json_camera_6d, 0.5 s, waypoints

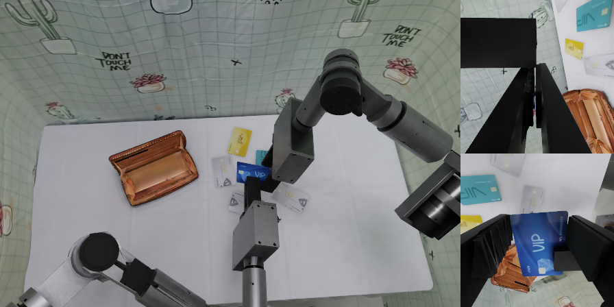R 84 45 698, -27 59 76, -11 76 -64, 56. L 47 67 684, 2 -79 61, -26 59 77, 2. Camera 832, 0 -39 -92
{"right": {"position": [0.084, 0.045, 0.698], "rotation": [0.955, 0.259, 0.142, -0.113, 0.764, -0.636], "gripper": 0.056}, "left": {"position": [0.047, 0.067, 0.684], "rotation": [0.965, 0.179, 0.194, -0.263, 0.586, 0.767], "gripper": 0.002}}

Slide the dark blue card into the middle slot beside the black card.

{"right": {"position": [0.084, 0.045, 0.698], "rotation": [0.955, 0.259, 0.143, -0.112, 0.764, -0.636], "gripper": 0.070}, "left": {"position": [0.047, 0.066, 0.683], "rotation": [0.966, 0.177, 0.190, -0.259, 0.586, 0.768], "gripper": 0.000}}
